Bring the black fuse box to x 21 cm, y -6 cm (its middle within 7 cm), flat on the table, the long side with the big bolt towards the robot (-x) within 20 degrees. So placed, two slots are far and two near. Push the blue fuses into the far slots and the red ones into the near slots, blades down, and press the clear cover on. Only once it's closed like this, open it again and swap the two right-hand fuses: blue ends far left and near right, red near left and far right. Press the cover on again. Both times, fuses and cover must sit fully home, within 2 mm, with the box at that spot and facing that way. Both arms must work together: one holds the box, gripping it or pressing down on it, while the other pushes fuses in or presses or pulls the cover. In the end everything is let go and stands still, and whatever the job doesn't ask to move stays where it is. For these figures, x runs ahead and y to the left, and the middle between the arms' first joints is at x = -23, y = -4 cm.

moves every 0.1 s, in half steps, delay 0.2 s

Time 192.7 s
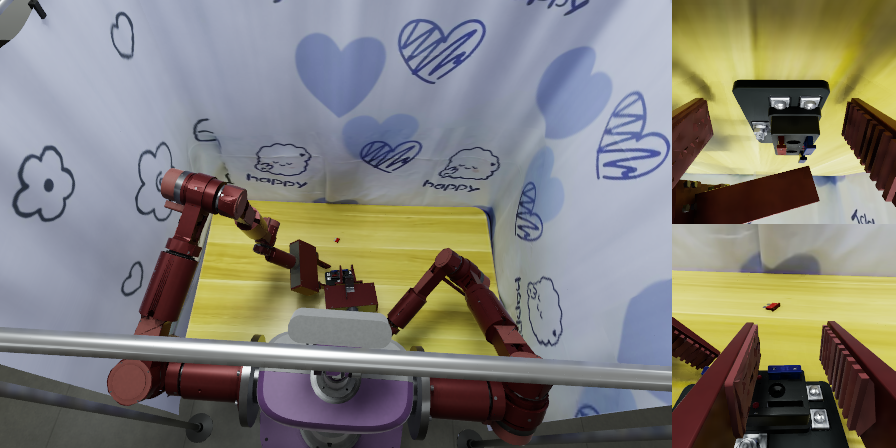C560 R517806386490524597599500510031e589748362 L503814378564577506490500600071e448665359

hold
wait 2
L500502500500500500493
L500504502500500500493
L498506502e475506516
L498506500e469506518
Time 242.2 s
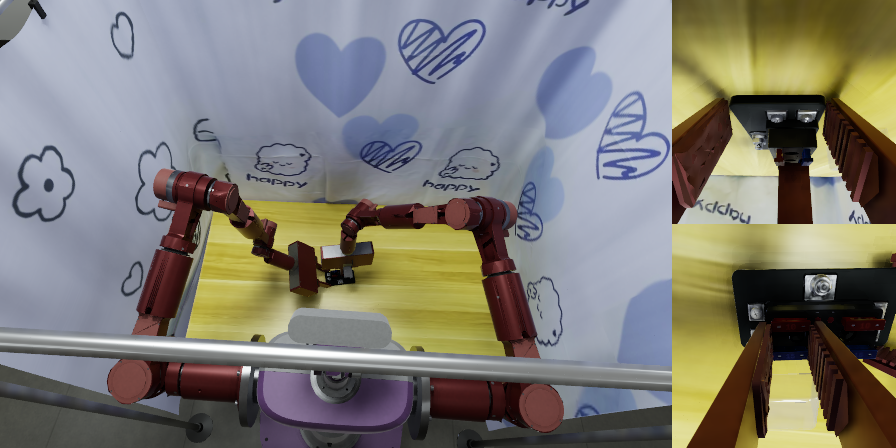C560 R516810383500600501401500486018e575669355 L502815378564577506489501599049e443667362

R500494500
R500488500
R500478502
R500470500
R500482500
R500494502e510502505
Re510506507
hold
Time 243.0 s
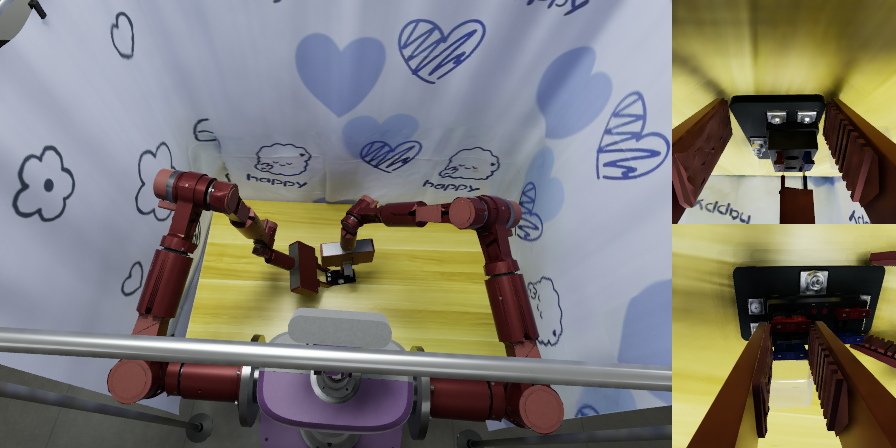C560 R516806383500600501401500486018e576667354 L502815378564577506489501599049e443667362

hold
hold
L500500500500500500514
L500500502500500500505
hold
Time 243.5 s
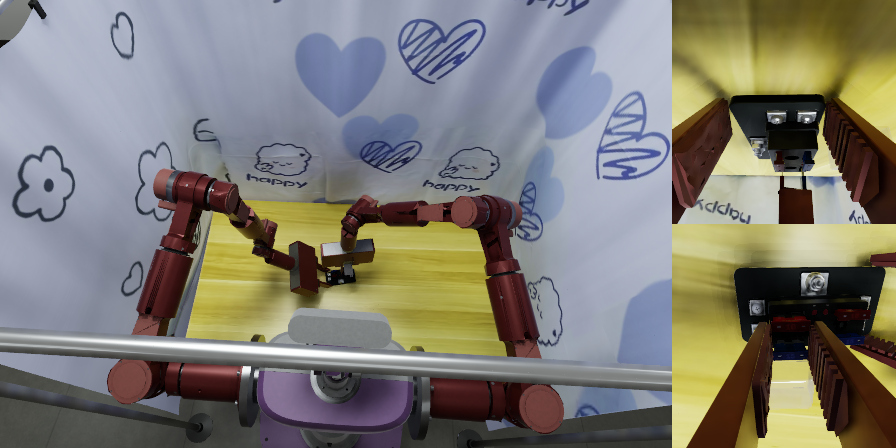C560 R516806383500600501401500486018e577667354 L502815378564577506489501599051e443667362

L500502500500500500495
hold
hold
hold
L500500500500500500460
L500500500500500500460
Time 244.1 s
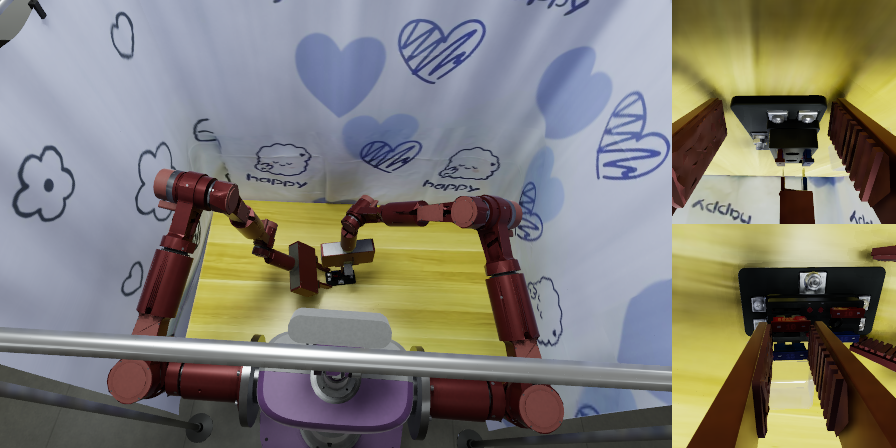C560 R516806383500600501401500486018e577667354 L502815378564577506490501599055e443667362

L500500500500500500460
L500500498500500500460
L500500500500500500460
hold
hold
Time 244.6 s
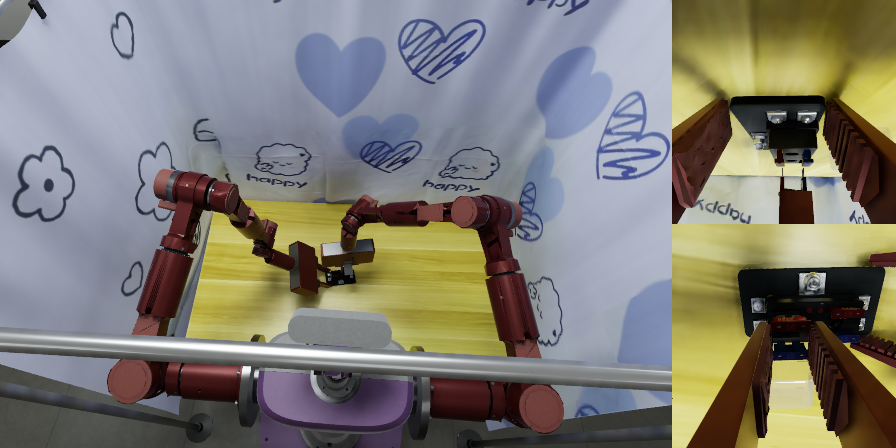C560 R516806383500600501401500486018e577667354 L502815378564577506490501599050e443667362

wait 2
Re500500500
R500500500500504500490e500500500
R500500500500508500490e500500500
R500500498500512500490e500500500
R500500500500516500490e500500500
R500500500500518500490e500500500
R500500500500522500490e500500500
R500500500500526500490e500500500
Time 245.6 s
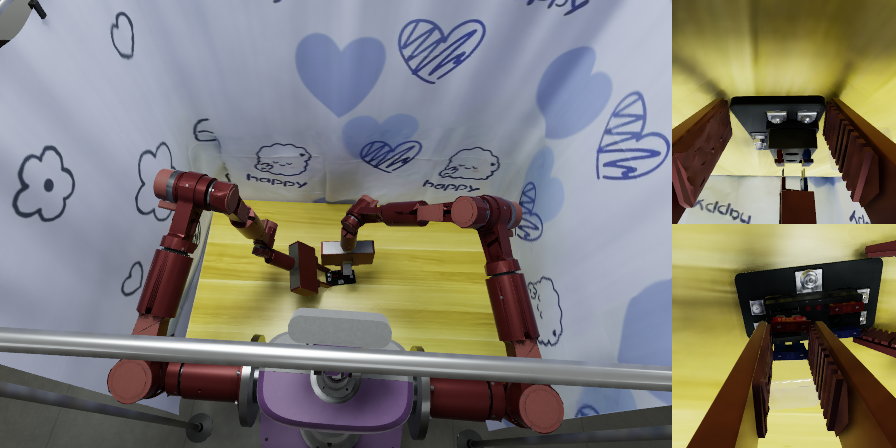C560 R516806383500600501400500497018e577667354 L502815378564577506490501599050e443667362

R500500500500528500490e500500500
R500500500500530500490e500500500
R500500500500534500490e500498500
R500500500500536500490e500498500
R500500500500538500490e500500500
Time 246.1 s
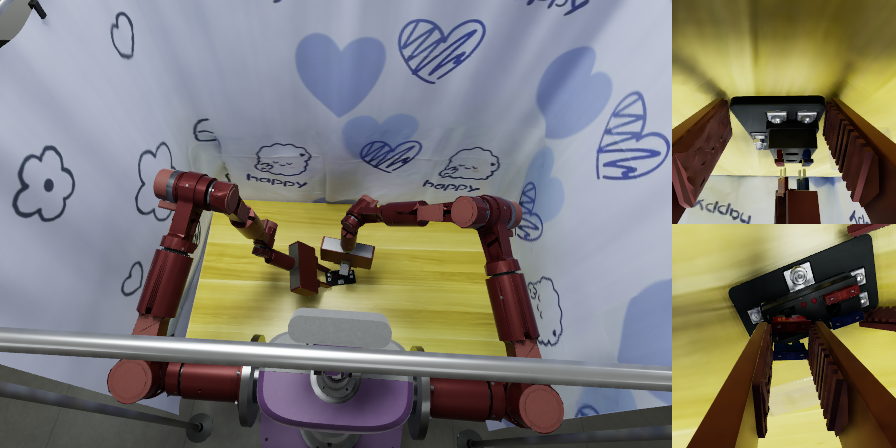C560 R516806383500600501403500523018e577667354 L502815378564577506490501599050e443667362

R500500500500540500490e500498500
R500500500500540500490e500498500
R500500500500542500490e500498500
R500500500500546500490e500498500
R500500498500546500490e502498500
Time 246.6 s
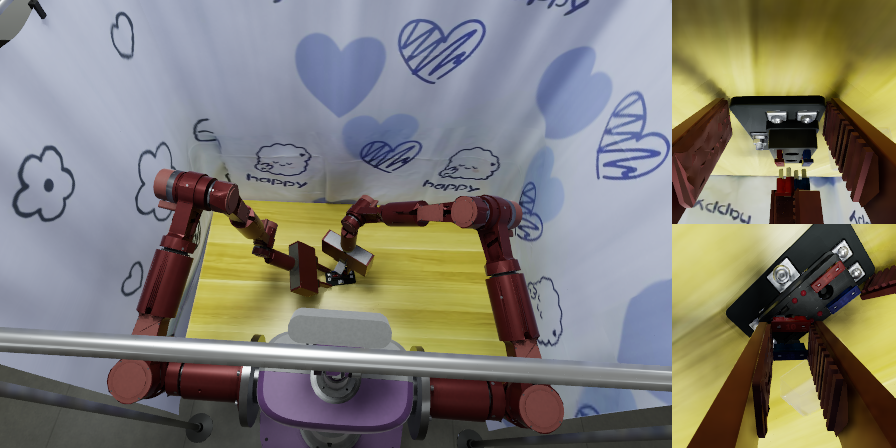C560 R516806383500600501418499557018e577667354 L502815378564577506490501599049e443667362

R500500498500546500490e502500500
R500500500500548500490e502498500
R500500500500550500490e500498500
R500500500500550500490e500498500
R500500500500550500490e502498500
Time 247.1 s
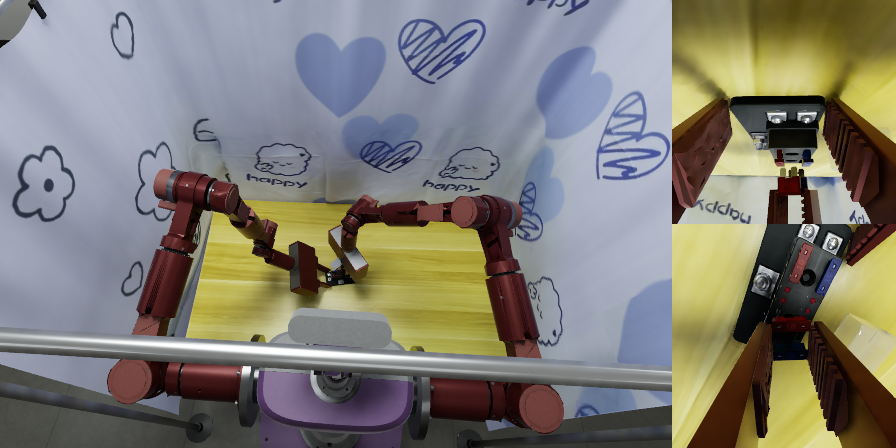C560 R516806383500600501451499587018e577667354 L502815378564577506490501599049e443667362

R500500500500550500490e502498500
R500500500502550500490e502498500
R500500500502550500490e500498500
R502500500500550500490e500498500
R500500500500550502490e500498500
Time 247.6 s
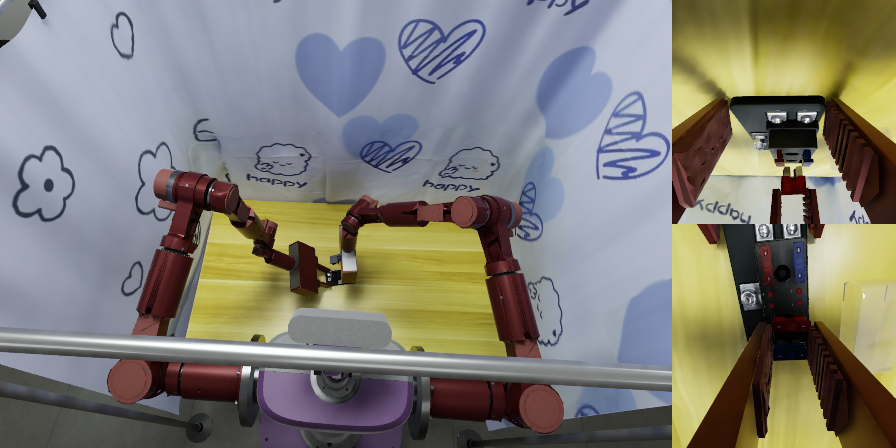C560 R516806383500600501498499600018e577667354 L502815378564577506490501599049e443667362

R500500500500550500490e500500500
R500500500500548500490e500500500
R500500500500546500490e500500500
R500500500500546500490e500500500
R500500500500546500490e500500500
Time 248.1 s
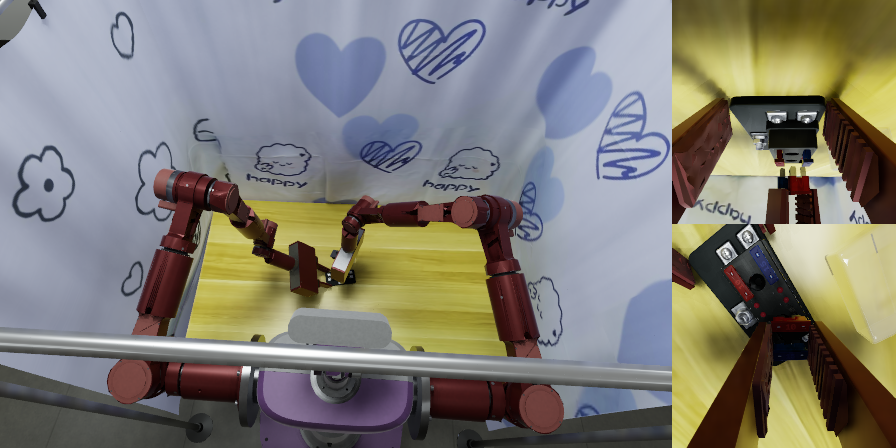C560 R517806383500600501544499590018e577667354 L502815378564577506490501599049e443667362

R500500500500544500490e500500500
R500500500500542500490e500498500
R500500500500540500490e500498500
R500500500500538500490e502498500
R500500500500536500490e502500500
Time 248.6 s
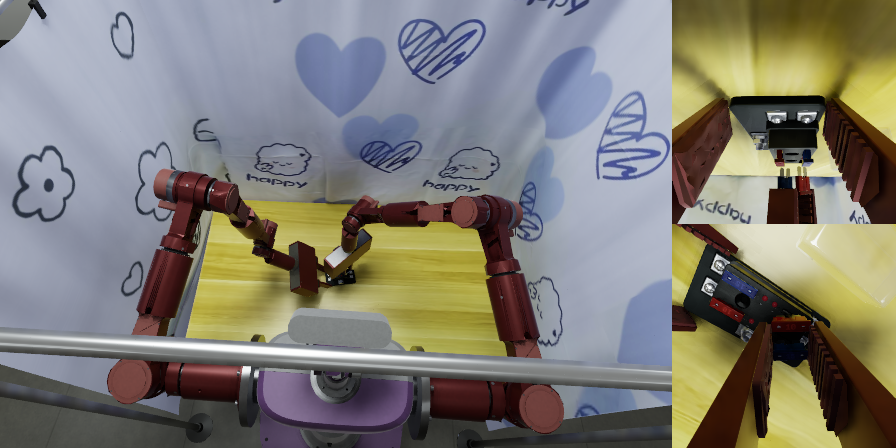C560 R517806383500600501577500564018e577667354 L502815378564577506490501599049e443667362

R500500500500534500490e502498500
R500500500500532500490e500498500
R500500500500530500490e500498500
R500500500500526500490e502498500
R500500500500522500490e502498500
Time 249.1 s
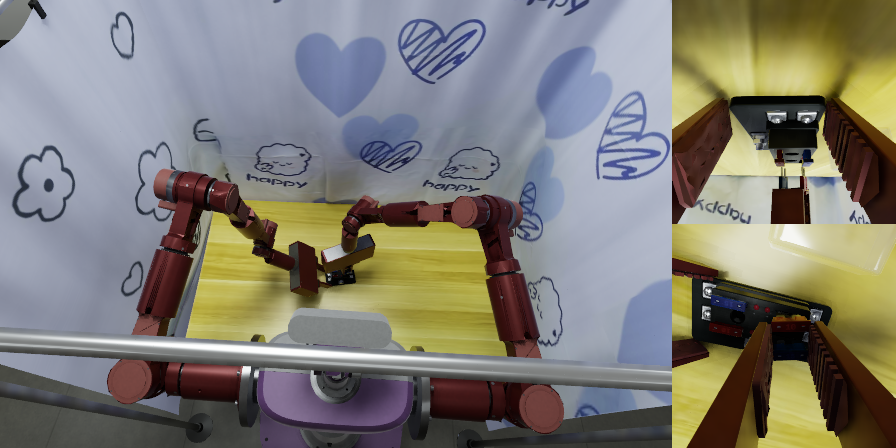C560 R517806383500600501593500536018e577667354 L502815378564577506490501599049e443667362

R500500500500520502490e502498500
R500500498500516502490e502498500
R500500500500512500490e500500500
R500500500500510500490e498500500
R500500500500506500490e498500500
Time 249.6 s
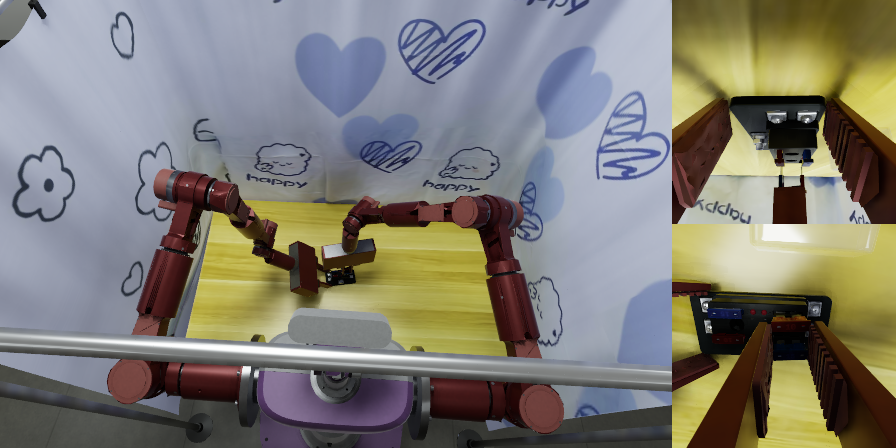C560 R517806382499600500598500519018e577667354 L502815378564577506490501599049e443667362

Re500500500
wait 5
R500500500
R500504500
R500504502
R500504500
R500506500e511512509
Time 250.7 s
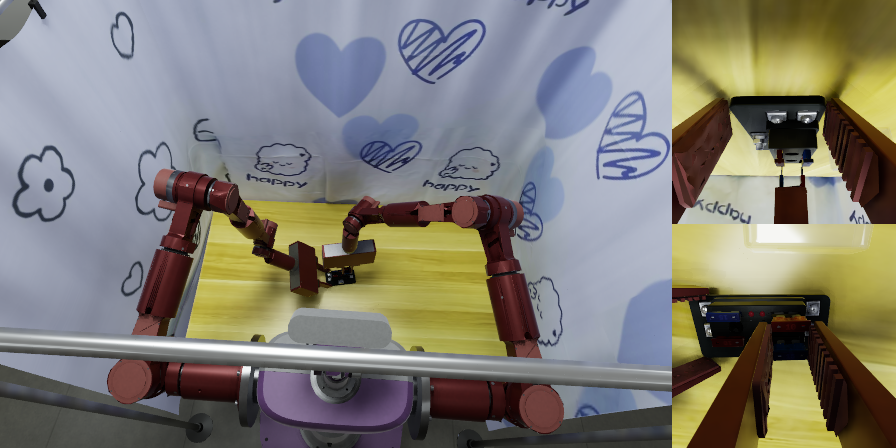C560 R517807383499600500599500515018e577667354 L502815378564577506490501599049e443667362

R500506500e513514511
R500506500
R500504500
hold
hold
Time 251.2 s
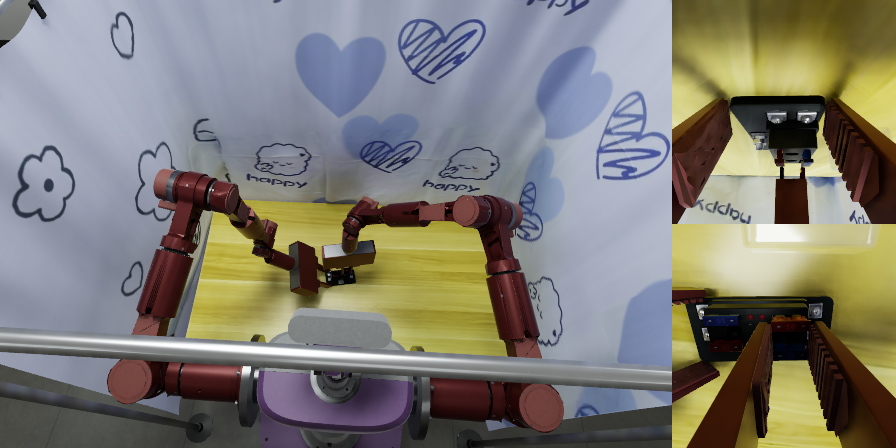C560 R517808382499600500599501515018e578669356 L502815378564577506490501599049e443667362

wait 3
R500502498
R500504498
R500504500
R500504500
R500506500
R500504500e511512509
R500504498e513514511
R502506500
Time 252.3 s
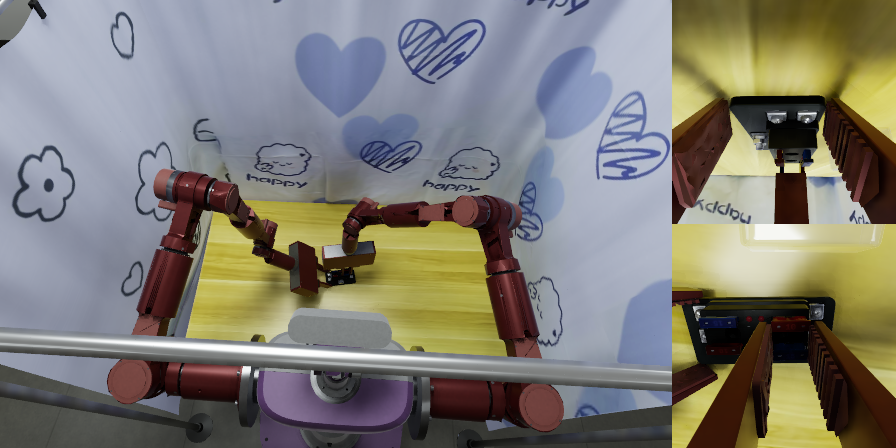C560 R517809382499600500599501514018e579670356 L502815378564577506490501599049e443667362

R500506500
R500506500
R500506498
R500504500
hold
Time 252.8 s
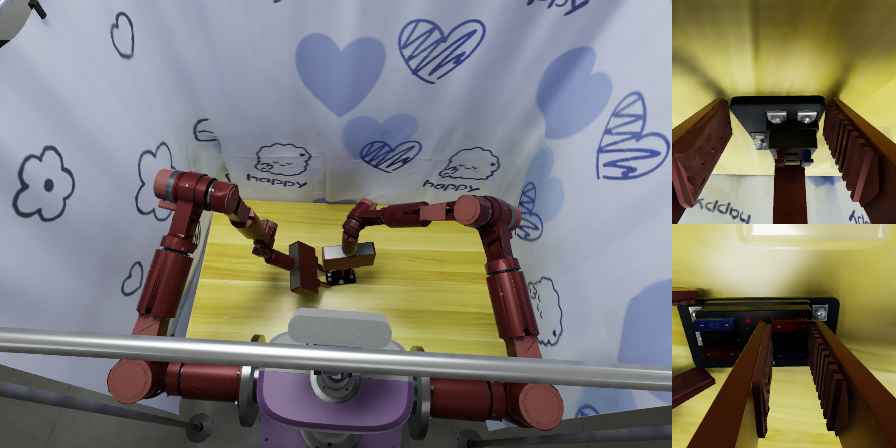C560 R517810382499600500599501515018e580672358 L502815378564577506489501599049e443667362

Re508508508
Re508508506
hold
hold
hold
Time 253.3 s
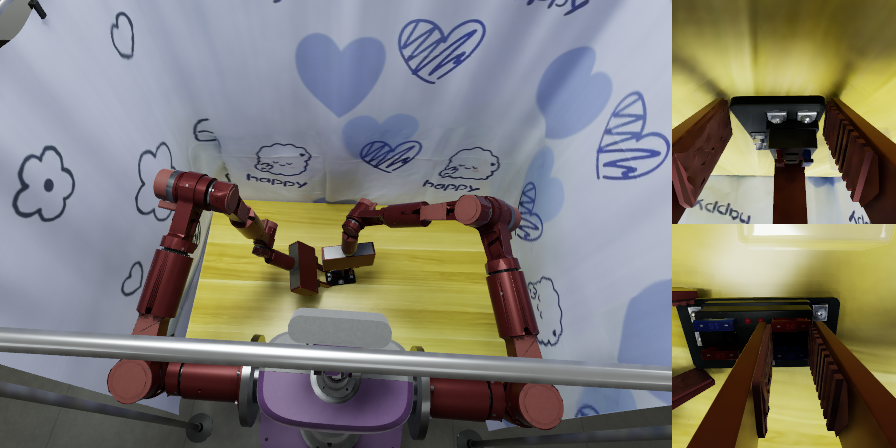C560 R517811382499600500599501514018e581673358 L502815378564577506489501599049e443667362

hold
R500500500500500500514
R500500500500500500507
hold
hold
hold
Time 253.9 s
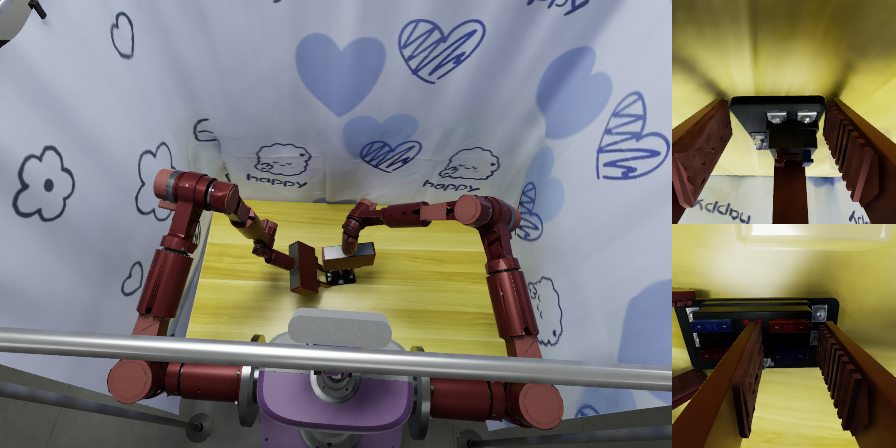C560 R517811382499600500599501515026e581673358 L502815378564577506489501599049e443667362

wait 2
R500488500
R500474500
R501468516500500500540
R500466534500500500540
R501480522500500500539
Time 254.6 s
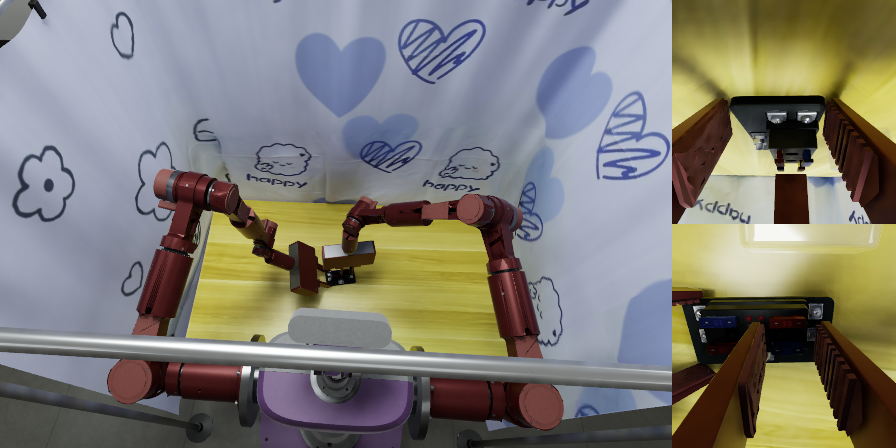C560 R517808383500600500599500515035e582672358 L502815378564577506489501599049e443667362

R500494506500500500520
R500500500500500500506
hold
hold
R499486516
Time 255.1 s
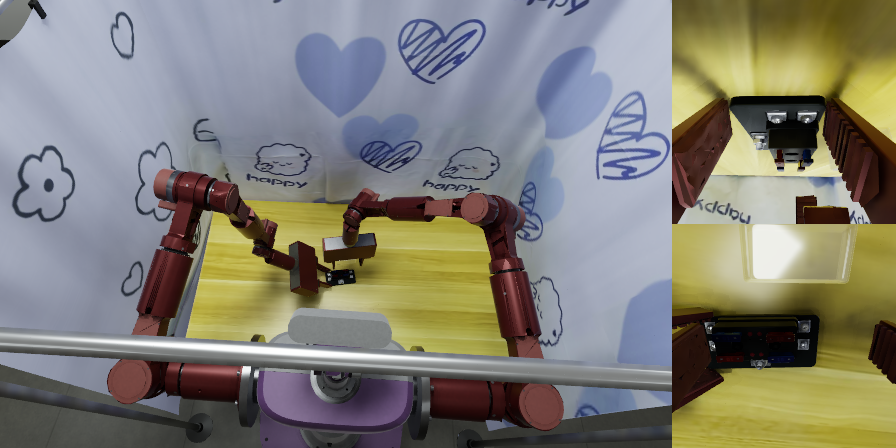C560 R517804387500600501599500515085e583671358 L502815378564577506489501599049e443667362

R498470532
R499480520
R500494506
hold
hold
R500512506e486504499
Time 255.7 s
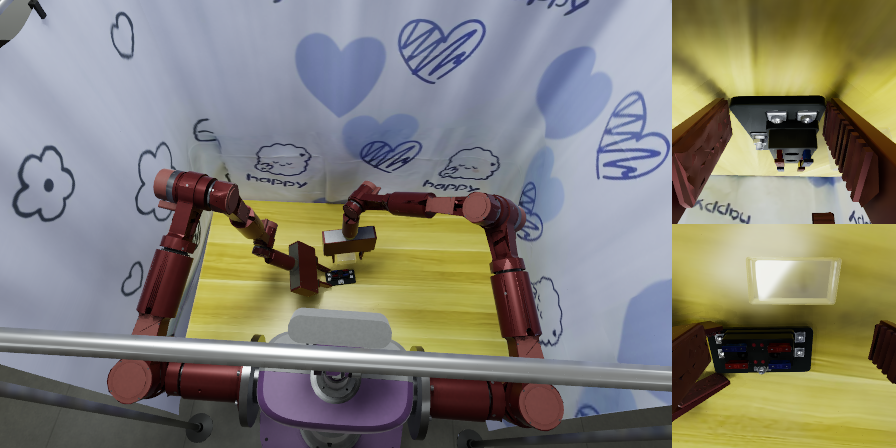C560 R517800391500600501599500515085e583671358 L502815378564577506489501599049e443667362

R501538524498500498500e462514498
R501552544e446524497
R497536542502502502500e458518497
R499516518e482506497
R500504502
hold
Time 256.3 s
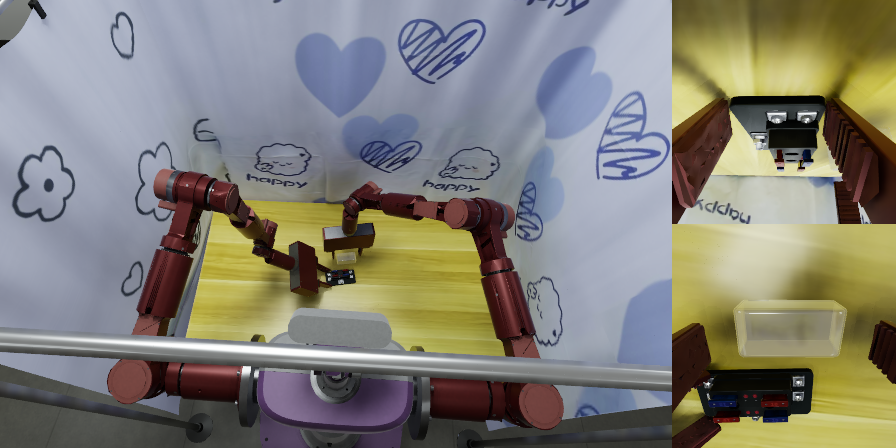C560 R517808398499600500599500514085e575674357 L502815378564577506489501599049e443667362

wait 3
R502510500e498508504
R500528498500502500500e501522510
R500530496e503526512
R500518498e500514506
R500504500
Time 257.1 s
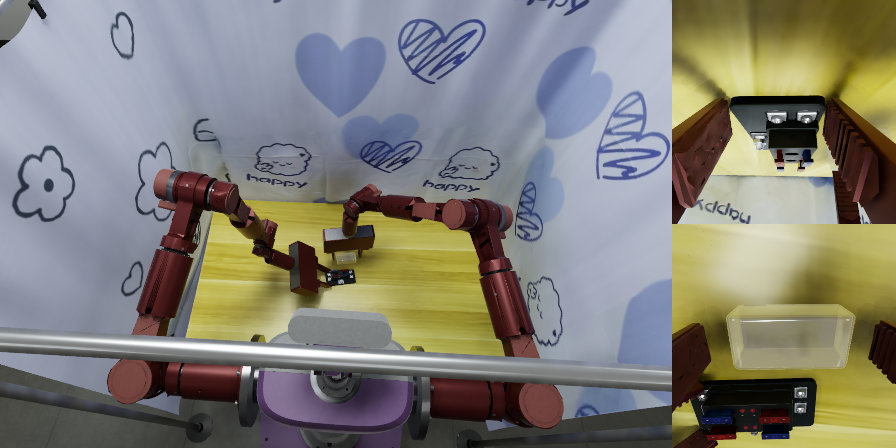C560 R517812398499600500599501513085e575676358 L502815378564577506489501599049e443667362

hold
hold
hold
R500500500500502500460
R500500500500502500460
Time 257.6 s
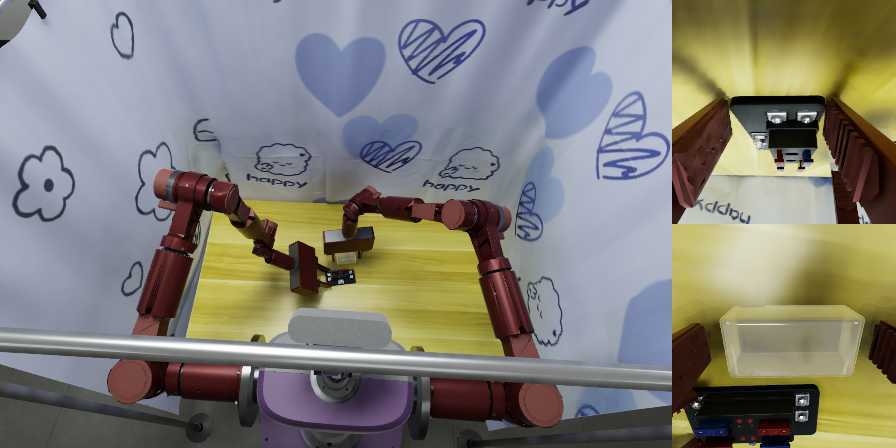C560 R517813398499600501599501513085e575677359 L502815378564577506489501599049e443667362

R500500500500500500460
R500500500500500500460
R500500500500500500460
R500478500
R500456500
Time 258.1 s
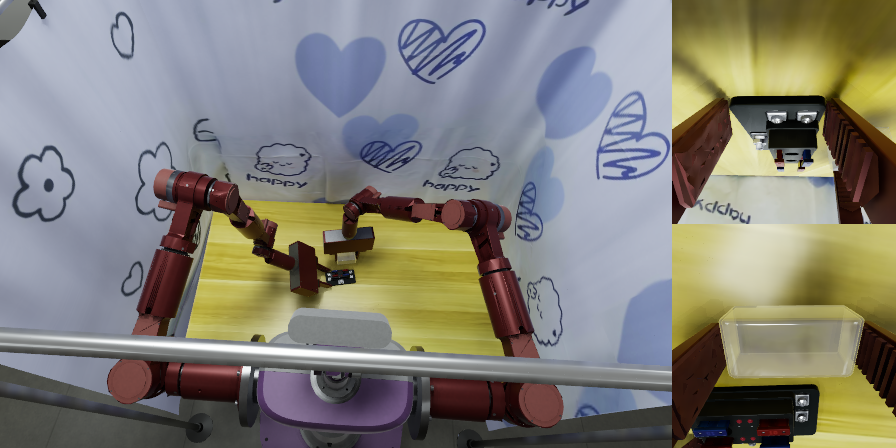C560 R517813398499600501599501513066e575676358 L502815378564577506489501599049e443667362

R486438471
R476430439
R484460461
R496488492e504494498
Re506506506
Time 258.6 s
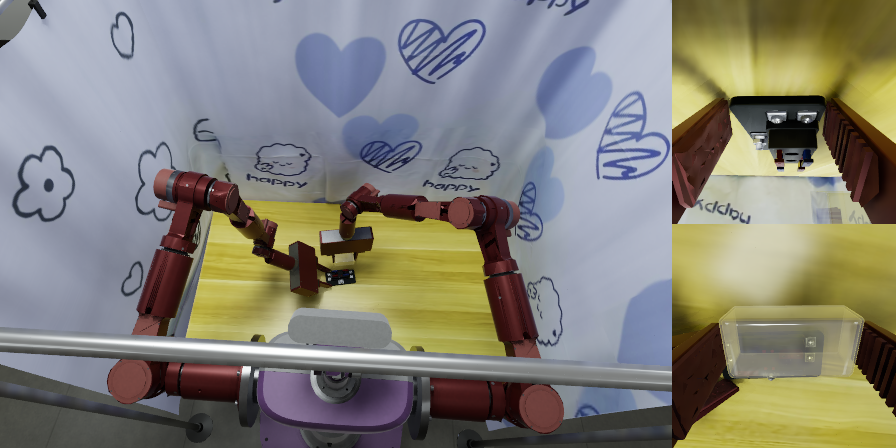C560 R514801390499600500599501513066e575668354 L502815378564577506489501599049e443667362

hold
hold
R495506490502500500490e490492493
R484516469508498504490e477478479
R481522455510496507490e468468470
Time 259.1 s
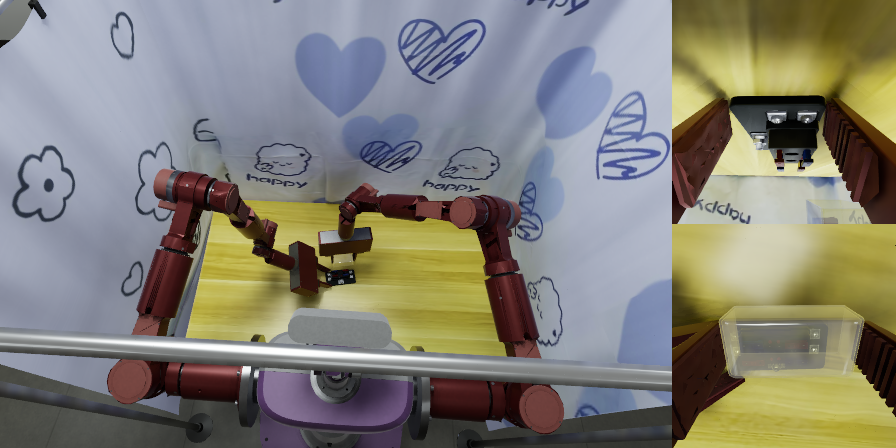C560 R514801390499600501599501513066e575666353 L502815378564577506489501599049e443667362

R492518464508496506490e474474473
R499508486e489488489
hold
hold
hold
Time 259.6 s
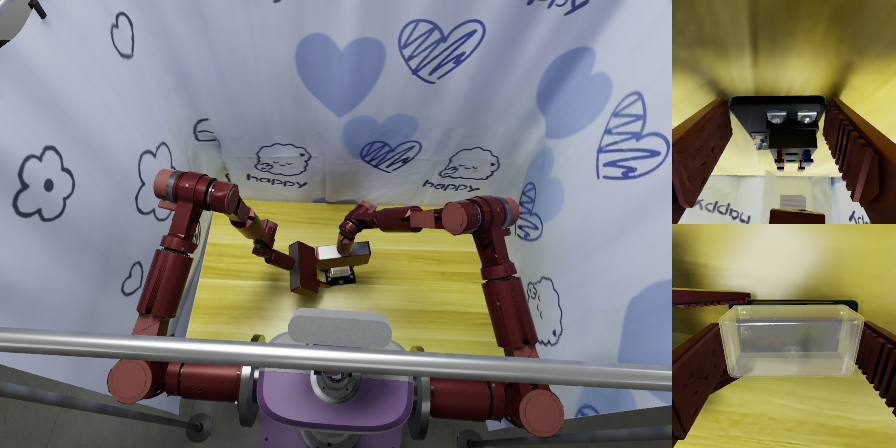C560 R511805382496600506599503516066e570662349 L502815378564577506489501599049e443667362

hold
R502500498
R502500498500502502490
R504500500
R506502498
R504502496500502502490e519504509
R504502498e523504511
R504502498
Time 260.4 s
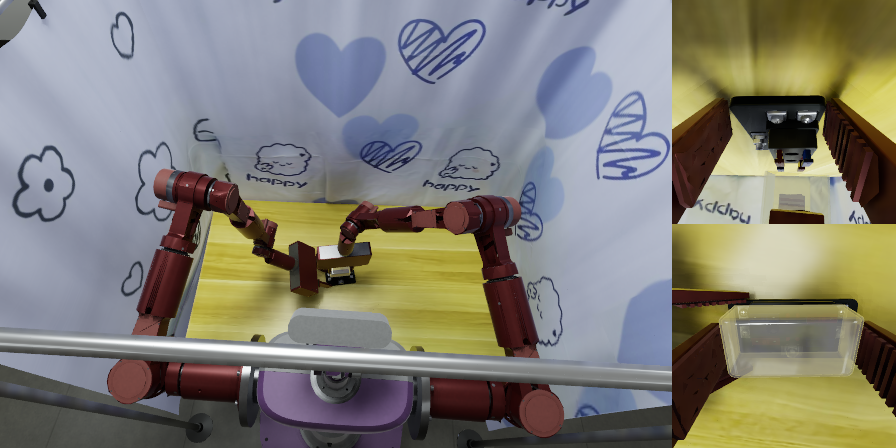C560 R512804382495600507599504514066e571662349 L502815378564577506489501599049e443667362

R502502498
R500504498
R500506498
Re515506509
R500502500e517508511
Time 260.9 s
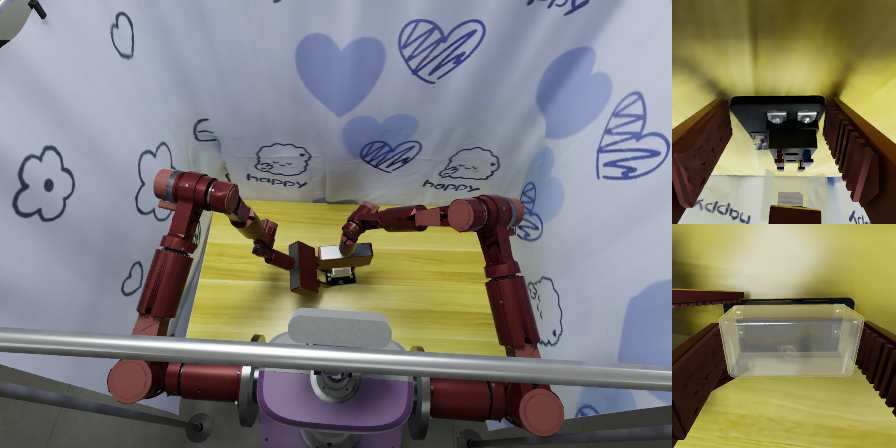C560 R512805382494600507599505513066e574662350 L502815378564577506489501599049e443667362

R500504500
R500504498
R500502498
R500504500
R502506500
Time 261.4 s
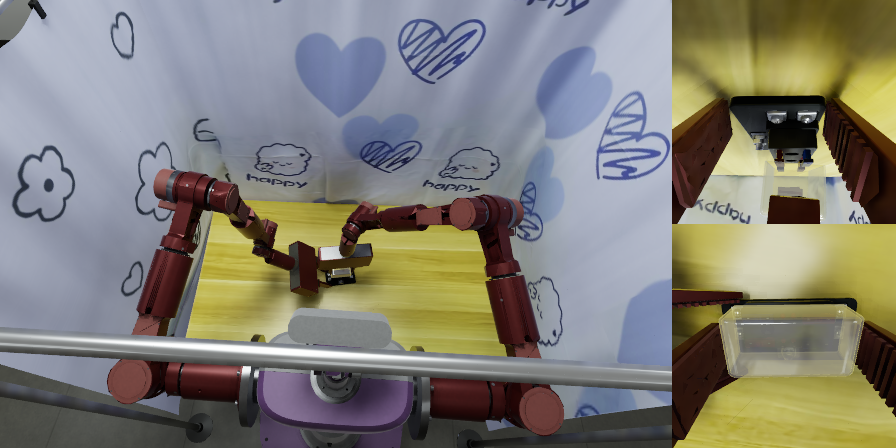C560 R512806382494600507599505513065e575664352 L502815378564577506489501599049e443667362

R500504498e515508509
Re517508511
R500504498
R502504500
R500504500
hold
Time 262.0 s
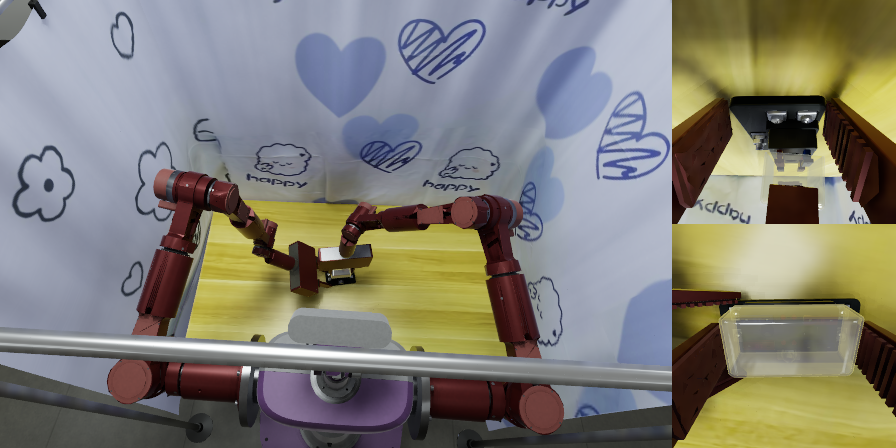C560 R512807382494600507599505514065e576666353 L502815378564577506489501599049e443667362

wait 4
R502500498502500502490
R502498496
R502498496
R502498498
R502500498e512506507
